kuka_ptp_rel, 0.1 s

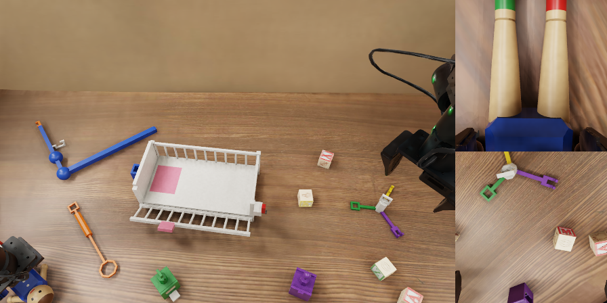R joints -8 103 100 -87 -1 40, 324 -298 192, -1 2 -100, -75 -66 0, 91. L joints 45 87 40 -29 -4 -13, 190 456 30, 14 23 -96, 85 -52 0, 61. Camera 7 -5 703, 60 6 -80, 5 -100 -4

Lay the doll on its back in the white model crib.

L: PTP_REL {A1 0.03, A2 -0.06, A3 -0.05, A4 0.03, A5 0.01, A6 0.04}
L: GRIP(60.3)
